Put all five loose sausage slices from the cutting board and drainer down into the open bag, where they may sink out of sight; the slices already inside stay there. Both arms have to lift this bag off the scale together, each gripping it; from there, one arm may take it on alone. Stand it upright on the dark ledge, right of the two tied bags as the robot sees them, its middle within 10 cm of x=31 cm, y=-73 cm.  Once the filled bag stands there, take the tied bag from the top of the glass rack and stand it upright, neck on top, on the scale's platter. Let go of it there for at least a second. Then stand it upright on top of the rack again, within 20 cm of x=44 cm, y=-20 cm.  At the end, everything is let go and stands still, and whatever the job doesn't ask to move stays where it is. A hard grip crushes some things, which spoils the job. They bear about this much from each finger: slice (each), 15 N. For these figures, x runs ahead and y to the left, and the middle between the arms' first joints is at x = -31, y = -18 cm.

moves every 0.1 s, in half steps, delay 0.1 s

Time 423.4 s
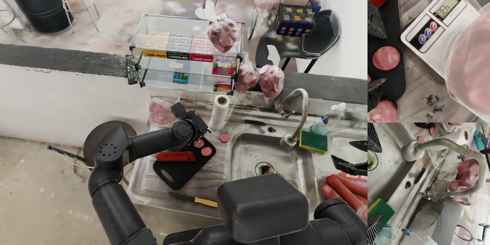C561 R638690325460560569587499550095e639700227 L504747359485597519579500561067e447658297

L500514498e506492506
L502510498e506488506
L498506504
L498508502
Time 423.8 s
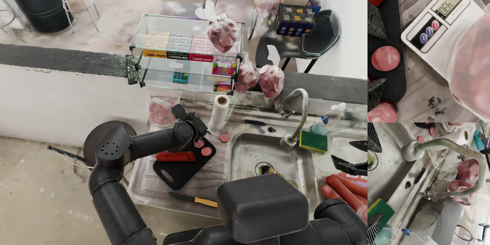C561 R638690325460560569587499550095e639700227 L504749358485597519579500561067e448658298

L500510500
L500512498
L500514498
L500500500
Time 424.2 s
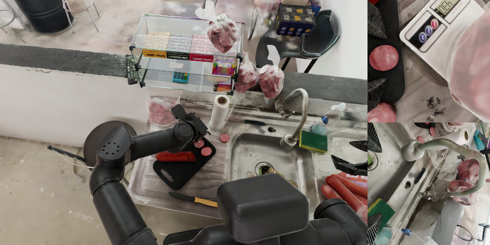C561 R638690325460560569587499550095e639700227 L504750359485597519579500561067e448658298

L500500500
hold
hold
hold
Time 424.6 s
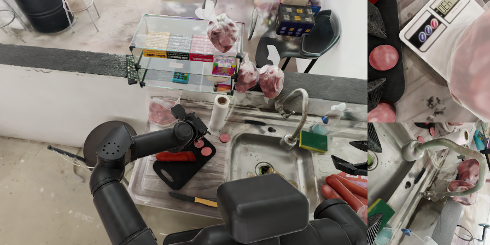C561 R638690325460560569587499550095e639700227 L504750359485597519579500561067e448658298

hold
L500494498500500500495
L500488496502498500495
L500488498502498500491
L500494502500500500491
L500496502500500500491
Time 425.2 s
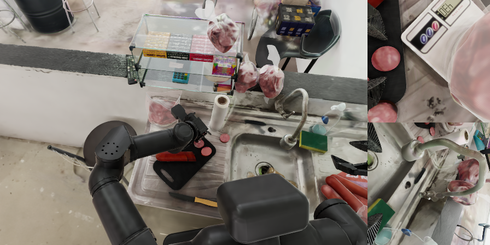C561 R638690325460560569587499550095e639700227 L504749358485597519578500562061e447658298

L500496502500500500491
L500496502500500500491
L500498502500500500491
L500498500500500500491
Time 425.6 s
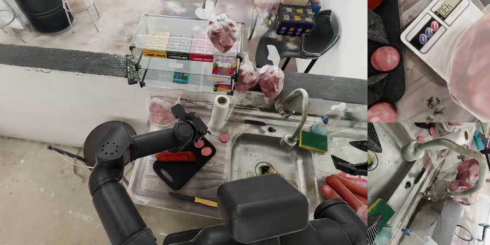C561 R638690325460560569587499550095e639700227 L503749358485597519578500562050e448657298

L502500500500500500491
L502500500500500500492
L500502500500500500495
hold
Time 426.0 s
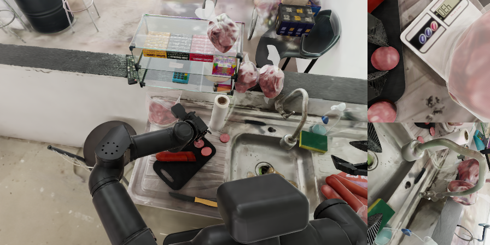C561 R638690325460560569587499550095e639700227 L504748359485597519578500562041e448657298

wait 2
L500470500
L498438502
L492410529512490497500
L483404549520480497500
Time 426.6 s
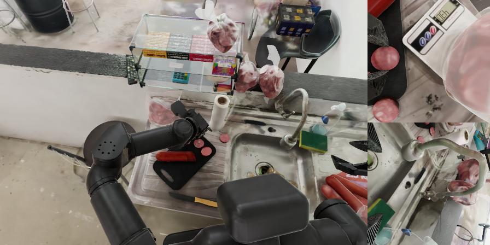C561 R638690325460560569587499550095e639700227 L503741359485597519578500563041e446654298

L478404560524474496500
L477406570528470496500
L476400560534472500500
L479394547536476504500
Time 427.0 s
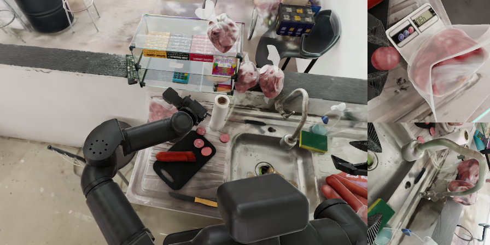C561 R638690325460560569587499550095e639700227 L498722371481592534564485576041e445648298

L481398543534484506500
L475404546533486508500e510440503
L464436559520490507500e510448501
L457458575512496505500
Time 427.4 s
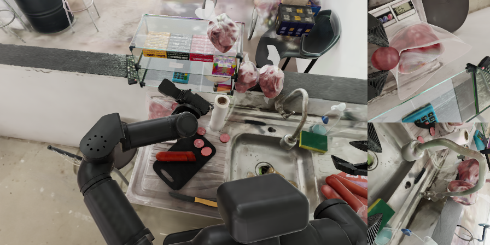C561 R638690325460560569587499550095e639700227 L494703381473582551555469578041e446640298

L454482565506496502500
L467494548
L484498525
L495500508e504490502
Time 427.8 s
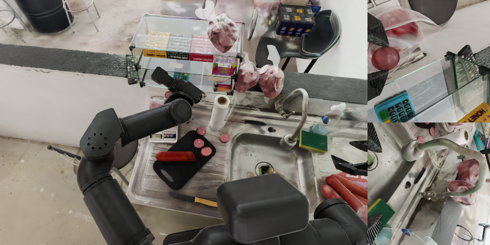C561 R638690325460560569587499550095e639700227 L486699393471579554554467577041e447637298

Le504490502
L498494502
L498496500
hold
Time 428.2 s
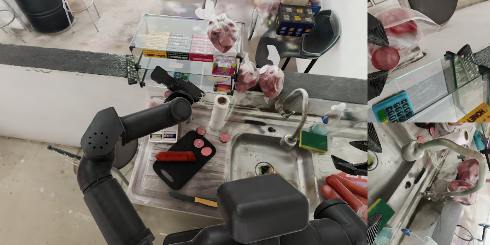C561 R638690325460560569587499550095e639700227 L486700393471579554554467577041e447637298

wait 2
L502520500
L506544500498502502500
L510556499
L510552499
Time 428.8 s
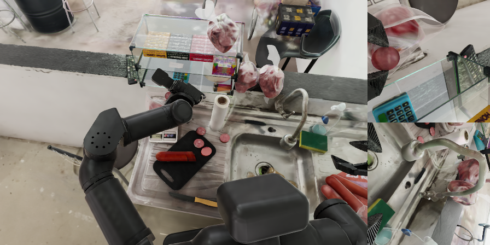C561 R638690325460560569587499550095e639700227 L487704394471579554555467577041e448638299

L504532500500500500514
L502518498498500500514
L500504502500500500511
L502504500500500500505
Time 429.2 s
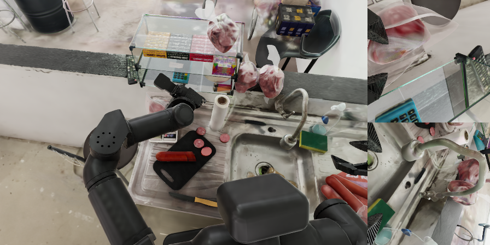C561 R638690325460560569587499550095e639700227 L488709394471579554555468577051e449641300

L502504498
L502504498
L502504498
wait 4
L496470498
L490438497
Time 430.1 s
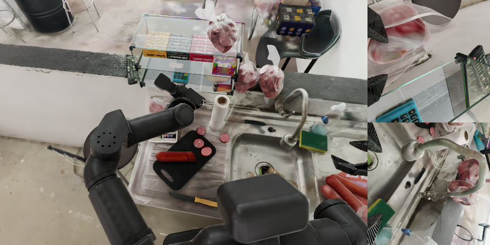C561 R638690325460560569587499550095e639700227 L488709393471579553555468577054e449641300

L510432467
L535450429
L564496414498512500500
L573524417496522502500
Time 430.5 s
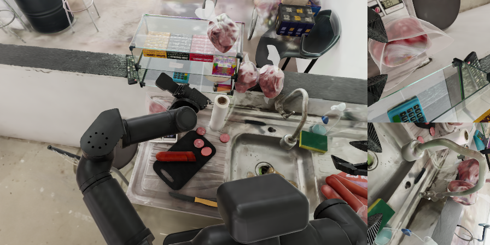C561 R638690325460560569587499550095e639700227 L492700383471580553555468577054e447636298

L575554427492530503507e508494503
L580572437490538505507e514500507
L583570450490540507508
L589570456488540507505
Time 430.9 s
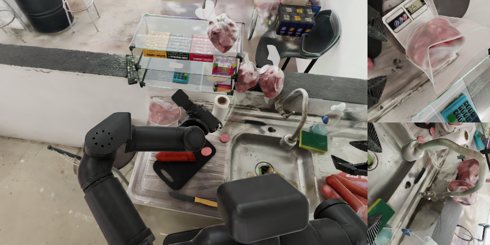C561 R638690325460560569587499550095e639700227 L508712369481582554572474564060e449636299

L598566465487538509505
L603560475487536511500
L612552491487534513500
L614548498485532515500
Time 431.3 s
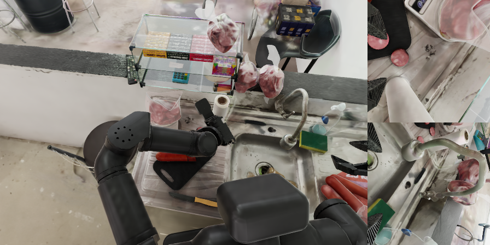C561 R638690325460560569587499550095e639700227 L531727362490587548590488541065e463641304

L613544507487530515500
L607546509489526513500e599552511
L569554507495516508500e558582502
L536566502494506502500
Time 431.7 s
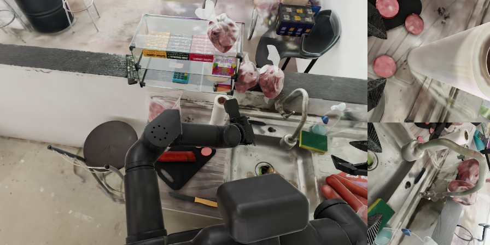C561 R638690325460560569587499550095e639700227 L550735363489589544597499524065e479647308

L512544497
L507520491496498496500
L502498502
L500498504
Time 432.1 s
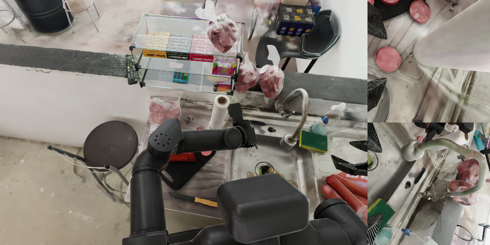C561 R638690325460560569587499550095e639700227 L553742362489590542597501523065e482659306

L500498504
L500496504
L500498502
L500498502
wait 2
L500516504
L501532508
L500540502
L502538496e503530492
